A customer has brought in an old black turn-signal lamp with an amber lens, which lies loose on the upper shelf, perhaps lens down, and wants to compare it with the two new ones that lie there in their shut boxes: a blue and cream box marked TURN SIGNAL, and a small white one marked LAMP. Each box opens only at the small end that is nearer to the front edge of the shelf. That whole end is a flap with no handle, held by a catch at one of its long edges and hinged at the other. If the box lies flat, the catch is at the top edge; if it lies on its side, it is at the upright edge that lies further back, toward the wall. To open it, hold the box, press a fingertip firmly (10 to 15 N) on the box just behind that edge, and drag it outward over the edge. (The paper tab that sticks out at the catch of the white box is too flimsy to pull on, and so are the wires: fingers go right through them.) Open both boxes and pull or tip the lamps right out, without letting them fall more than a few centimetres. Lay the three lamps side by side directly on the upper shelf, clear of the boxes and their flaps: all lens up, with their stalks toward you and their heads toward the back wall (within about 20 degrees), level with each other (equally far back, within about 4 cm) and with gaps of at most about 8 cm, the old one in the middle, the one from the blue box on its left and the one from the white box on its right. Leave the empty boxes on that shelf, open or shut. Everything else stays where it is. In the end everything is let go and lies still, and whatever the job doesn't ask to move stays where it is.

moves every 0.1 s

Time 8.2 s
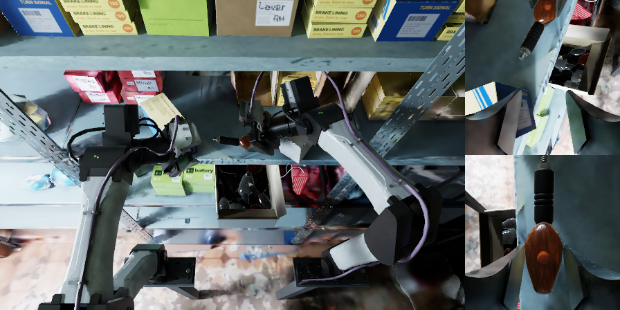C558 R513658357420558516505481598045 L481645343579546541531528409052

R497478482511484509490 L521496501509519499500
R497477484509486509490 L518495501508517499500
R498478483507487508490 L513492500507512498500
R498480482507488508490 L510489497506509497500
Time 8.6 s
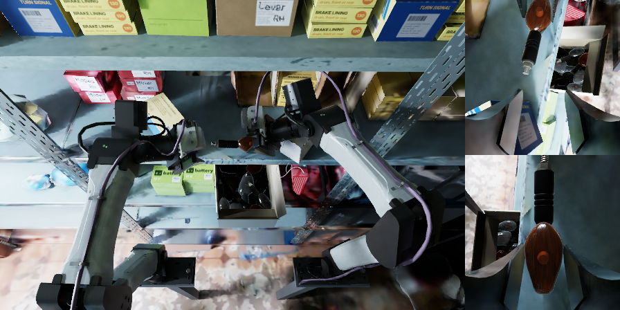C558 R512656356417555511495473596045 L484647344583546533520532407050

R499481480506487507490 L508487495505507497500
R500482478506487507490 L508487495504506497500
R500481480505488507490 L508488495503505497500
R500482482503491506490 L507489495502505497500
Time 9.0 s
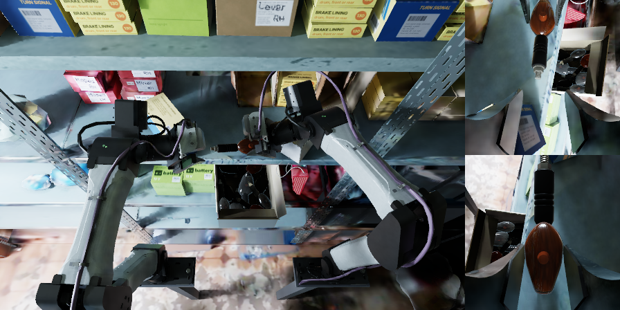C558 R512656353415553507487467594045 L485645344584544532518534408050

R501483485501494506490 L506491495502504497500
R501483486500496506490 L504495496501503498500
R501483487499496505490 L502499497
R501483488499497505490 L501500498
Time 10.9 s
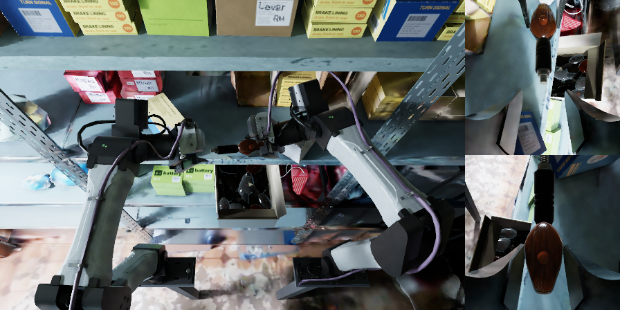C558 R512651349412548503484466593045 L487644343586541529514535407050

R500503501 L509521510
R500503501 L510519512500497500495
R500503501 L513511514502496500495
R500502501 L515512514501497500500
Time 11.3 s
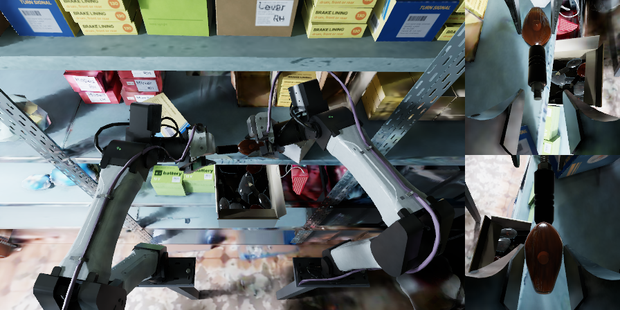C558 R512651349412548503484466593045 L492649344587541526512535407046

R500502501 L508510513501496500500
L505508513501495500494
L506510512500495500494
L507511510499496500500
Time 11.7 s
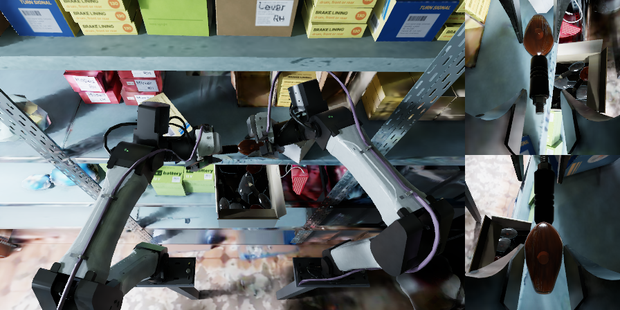C558 R512651349413548503484466593045 L496649345587540527512536407040

L506511510499496500500
L505511511499495500500
L506512511499496501500
L505512511499496501500
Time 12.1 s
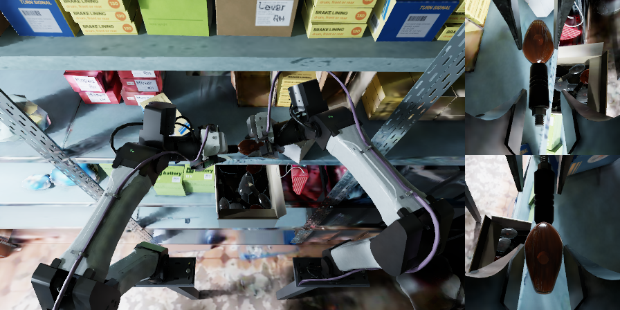C558 R512651349413548503484466593045 L499650346588540527512536407040

L502510510499496501500
L499509509499495501500
L498509507499496500460
L499509507499496500460
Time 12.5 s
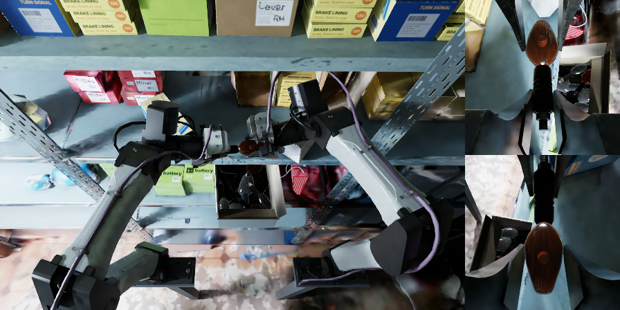C558 R512652349413549503484466593045 L499650347587540528513536408023

L499509505499497500478
L498508504499497500478
R499498500 L498506503498498501478
R499497499 L498505502
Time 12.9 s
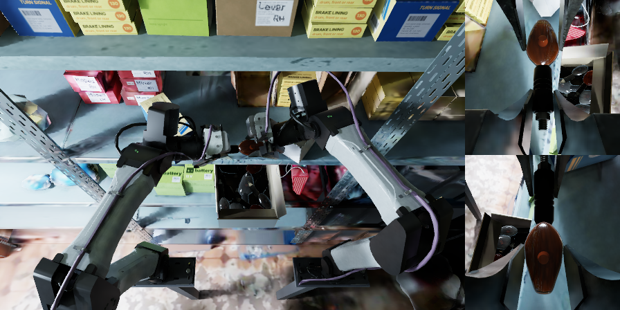C558 R512652350413550503484467593045 L500651348587540529514537408023

R499497498 L498504501
R499497498 L498505501
R499497499 L498504501
R498497498 L498504501
R498497498 L498503500
R498496499 L498503500
R498496499 L498503500
R498496499 L498502500
R498496499 L499502500
R499496499 L499502499
R499496499 L499502499
R499496499 L499502500
R498496499 L499502500
R498496499
R498496499
R499496499501499501526
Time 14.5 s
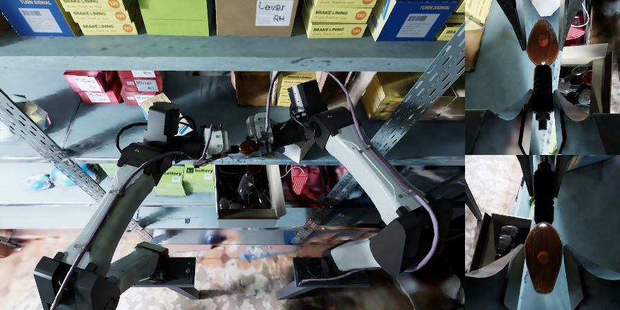C558 R513653350413550503485467593045 L500652348587540529514536408023

R499496499501499501526
R500497500501500501522
R504503503501502497500 L505487499507503496490
R506506503500503495500 L507482499509505495490
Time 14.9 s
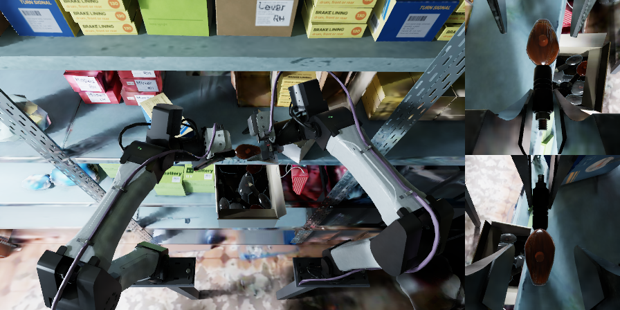C558 R511650349411545500483465592070 L497657348583547530517529406023

R505507503500503495500 L507482499508505495490
R505508503499504495500 L506483499508505495490
R519501502499503495500 L506487499506504496490
R531493501498503496500 L504491500505503497490
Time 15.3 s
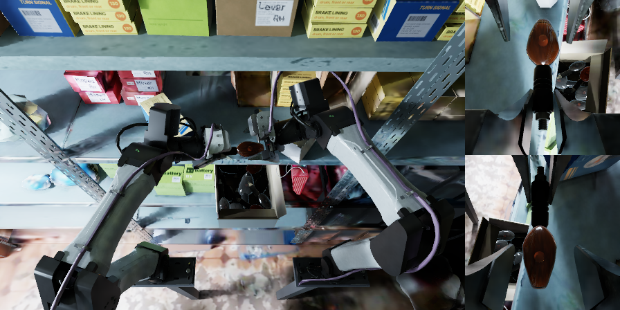C558 R512650350411546502483464592070 L499654348585543530516533407023

R533490498498502497500 L503496500503502499490
R532490492492503499500
R529492484485504502500 L500502500
R525490482480508505500 L500500496500493498490
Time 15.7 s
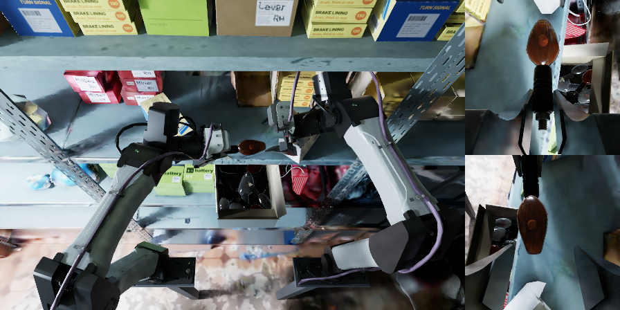C558 R524644353413548510491465593070 L499652348586540530516535408023

R520491481477510507500 L502497491499485495490
R515492480475512508500 L502494487499479493490
R514490481474513508500 L502488491499474491490
R514489482473514509500 L499487497499470490490
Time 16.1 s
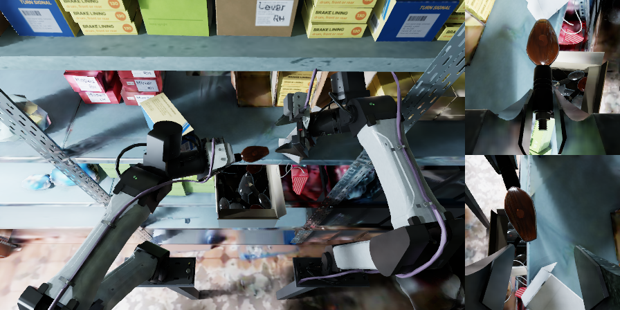C558 R531641351412545515505479598070 L502651340585535540528535411023

R513488483472515509500 L497489501497468490490
R508492484477510508500 L495489503497466490490
R502495486483505506500 L493488504498464489490
R498498487488502505500 L491489508499463489490
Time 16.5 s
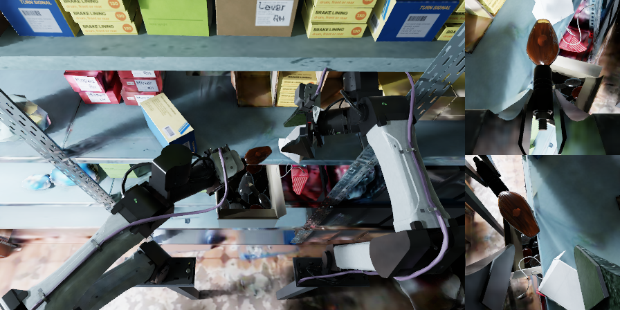C558 R534639349412543518516493598070 L505650334578530555547531417023

R497500489490501504500 L489490512499462488490
R497500490491500504500 L487491521499460487490
R498500491492500503500 L487492526500460487490
R498501492493500503500 L488494533501460486490
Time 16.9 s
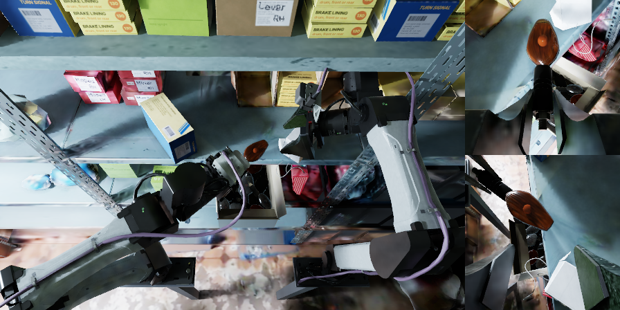C558 R533638348411542516517498599070 L505649334564526573568525431023

R499501495495500502500 L490498538502461486490
R500502497497500501500 L492502544502462486490
R500502499 L493502546502464485490
R500502500 L495500547503465484490
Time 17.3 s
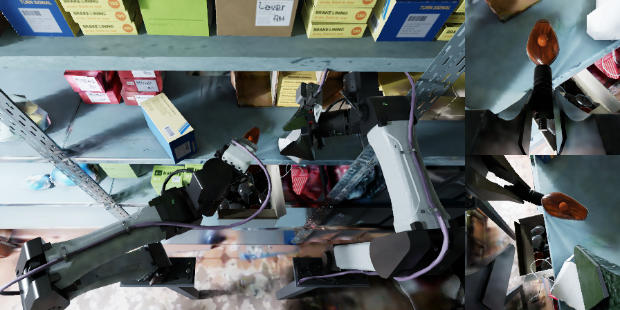C558 R533638347410541515517501599070 L507654343545525586584521450023

R500502501 L494498548505466483490
R500502501 L493496550505465483490
R500502501 L493492550506465483490
R500502501 L493483537507472484490
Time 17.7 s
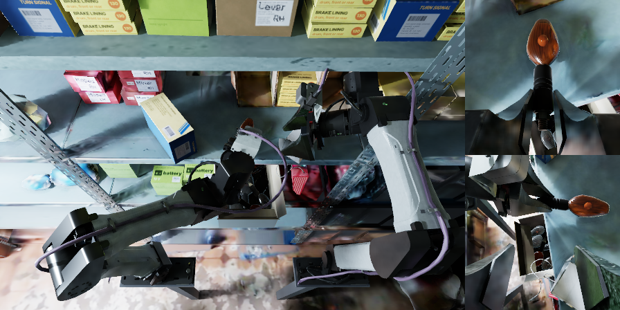C558 R533638347410541515517501599070 L510662357521525594596515474023

R500502501 L493483531508476485490
R500502501 L491488527507479486490
R500502501 L492495527506480489490
R500502501 L492498523505482491490
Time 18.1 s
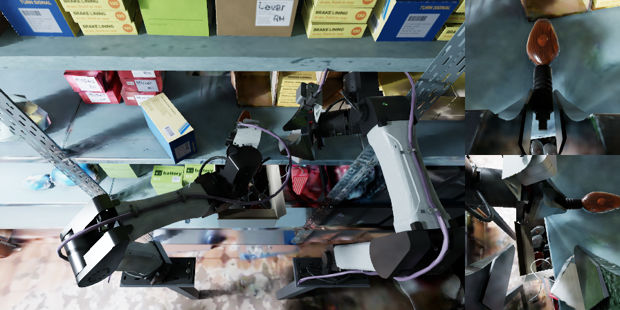C558 R533638347410541515517501599070 L510664363512521597599508487023

R500502501 L492496518505485492490
R500502501 L491495515505488493490
R500502501 L490497513504489495490
R500502500 L490500511504490496490
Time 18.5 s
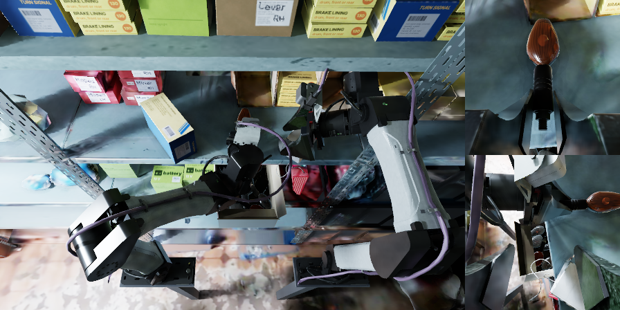C558 R533638347410541515517501599070 L511664365509519598599504490023

R500502500 L490503510503490497490
L489507509502490497490
L488510508501490498490
L487509507501491499490
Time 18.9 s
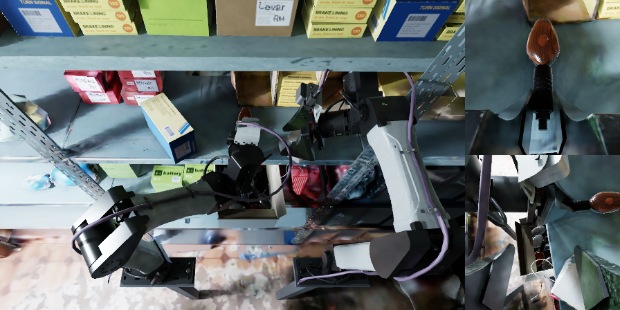C558 R533638347410541515517502599070 L511665366509518598600502491023

L488506506501491499490
L488505505501491499490
L488505505501491500490
L488505505501491500490
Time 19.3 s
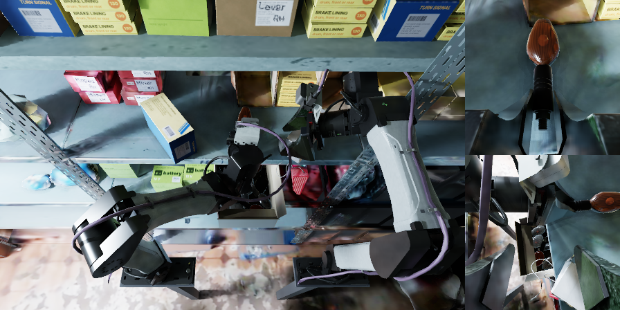C558 R533638347410541515517502599070 L511665367508517598600502491023

L488506505500491500490
L488505504500492500490
L490504502500494501490
L492504501499496501490
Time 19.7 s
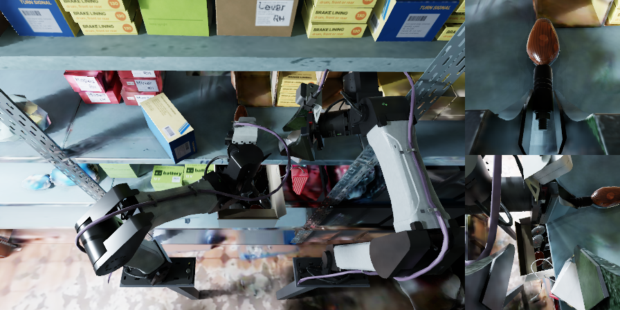C558 R533638347410541515517502599070 L509665368503516599600500497023

L496504500
L498504499
L499504499
L500504499
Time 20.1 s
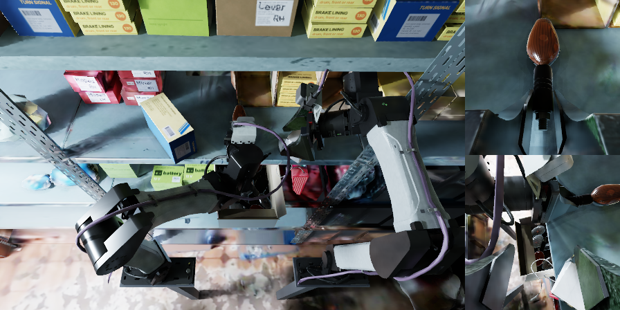C558 R533638347410541515517502599070 L508666368501516599600500499023

L500504499
L500503499
L500504499
L500503499
L500503499
L500503499
L500503499
L500503499499500502514
L500503499499500502512
L500503499499500502510
hold
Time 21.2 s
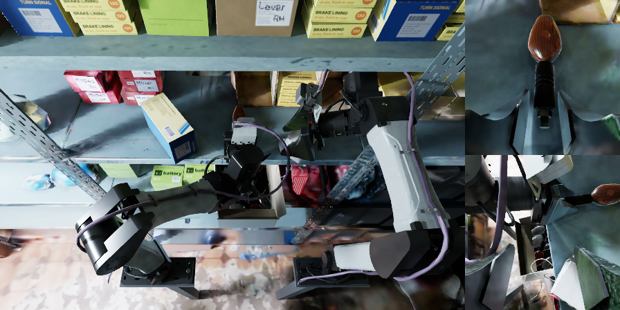C558 R533638347410541515517502598070 L508667368500517599600502499034

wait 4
L502486492
L502473485
L500472485
L492462484502498499500
L484452486503494497500
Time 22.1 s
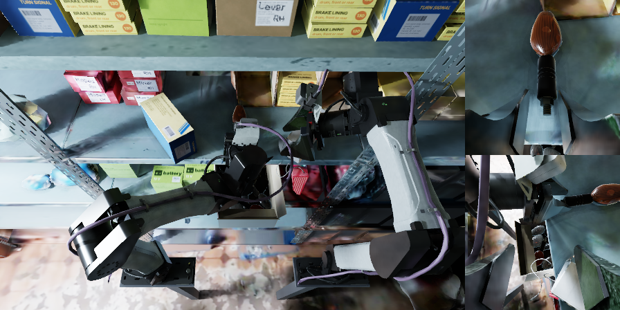C558 R533638347410541515517502598070 L506664364499520598600508499034

L480445486504492497500
R489504504501502502486 L476442486504491497505
R477508507501505504486 L472447485503490498505
R467508511504507506491 L468451485502489500500
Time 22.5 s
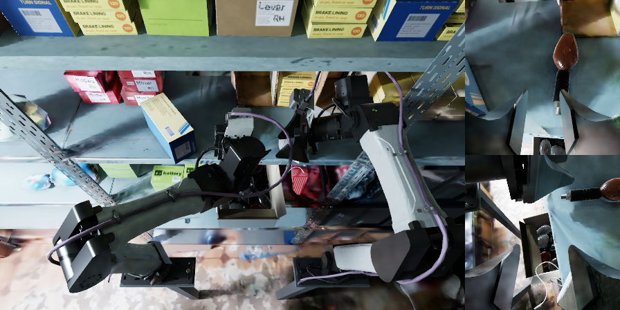C558 R529645346410542513518509598056 L500650361491519598599509507038

R473494514509507507500 L475461488502492499500
R473485520512509508486 L473461488502491499500
R471485523512510509485 L469460487503490499500
R464490522511510510491 L464454487504489499500
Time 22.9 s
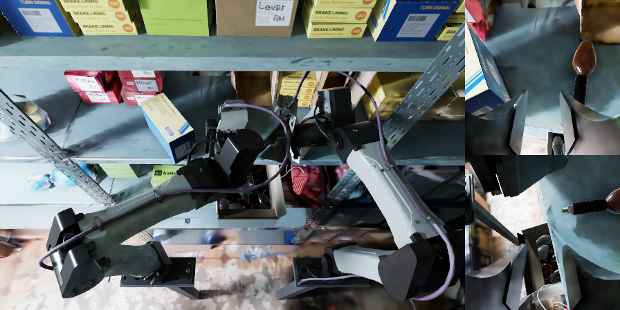C558 R520649347409539518523508597042 L493642358483520597598514514038

R472486521511509509500 L469459488504491498500
R472483523512511510486 L464464489507489497513
R469481524513511511486 L457470491509487497513
R463485522513511512491 L449470491512485497508
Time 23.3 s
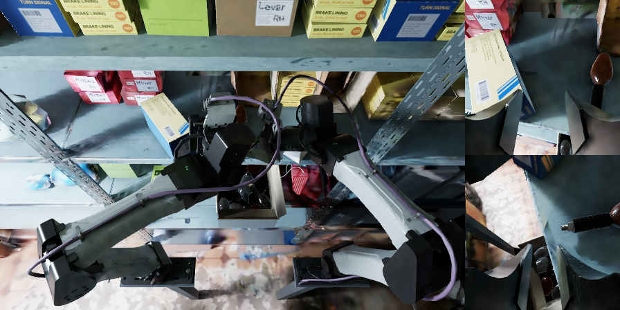C558 R511653350409535524528508596028 L484634356475516596596514523051

R473480521512510511500 L460476493510489498500
R471481525512511511485 L462484496513489497512
R466485527512513512485 L462490500516489496512
R462490524511512512491 L459494500518489495507
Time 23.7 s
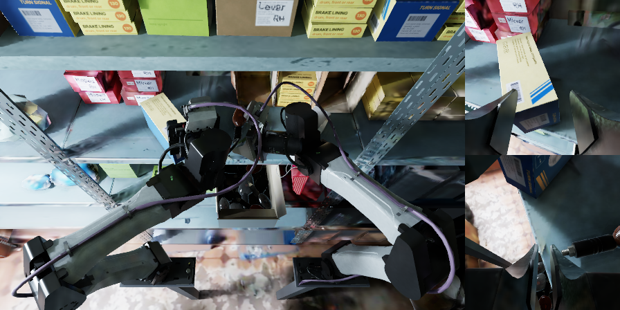C558 R502656352410529531534506594014 L472636356465508593593515534063

R462491525510513513486 L459488507517488491515
R463484528512514515486 L460484513517488488514
R462482528513514516495 L461486517515488487508
R473477523512511514500 L477490512512494491500
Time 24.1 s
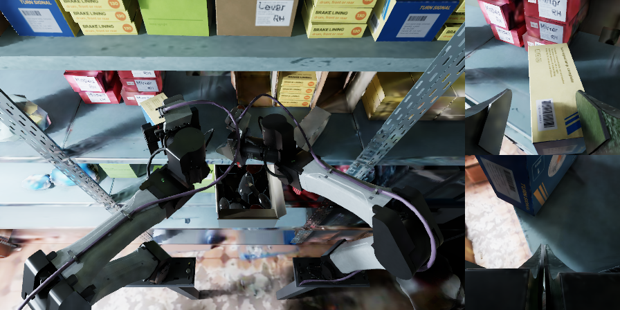C558 R491662355411525537540505592000 L459636359450502587587507549077

R486472519510509512500 L490491518504497490506
R495467516510507511500 L498492523499498490506
R496469512509505510500 L496490526496497489500
R496472510508504509500 L498492518497499490500
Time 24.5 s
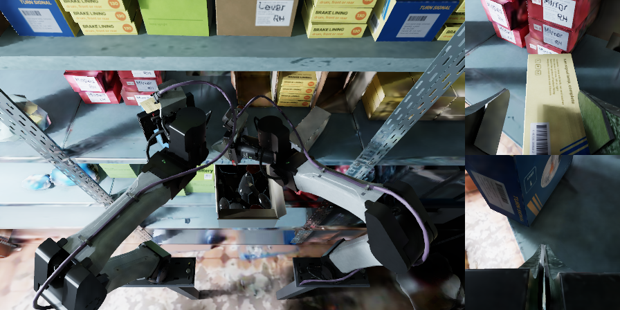C558 R489661358412521543544504590000 L456636367444508582583504556082

R497474509507503508500 L499495512496500491500
R497477507507502507500 L500496510496500491500
R497481505506502505500 L500495511496500492500
R498485503505501504500 L500495510497500492500
